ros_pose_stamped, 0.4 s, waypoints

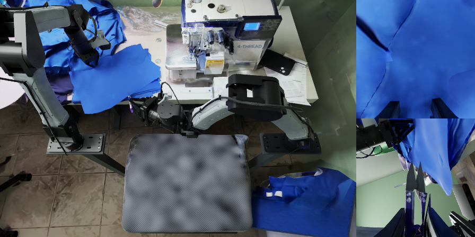R 129 180 83, 51 85 -12, -32 6 -95, 22. L 348 385 29, -1 1 -100, -74 -67 0, 26. Camera -218 8 748, 39 1 -92, 0 -100 -1
right_pose: {position: {x: 0.1290, y: 0.1797, z: 0.0832}, orientation: {x: -0.682, y: 0.308, z: -0.079, w: 0.658}}
right_gripper: {position: 0.0215}
left_pose: {position: {x: 0.3481, y: 0.3846, z: 0.0292}, orientation: {x: -0.915, y: 0.404, z: 0.006, w: 0.004}}
left_gripper: {position: 0.0265}

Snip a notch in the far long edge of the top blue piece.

right_pose: {position: {x: 0.1293, y: 0.1798, z: 0.0827}, orientation: {x: -0.681, y: 0.308, z: -0.079, w: 0.660}}
right_gripper: {position: 0.0219}
left_pose: {position: {x: 0.3469, y: 0.3827, z: 0.0290}, orientation: {x: -0.915, y: 0.402, z: 0.006, w: 0.005}}
left_gripper: {position: 0.0000}
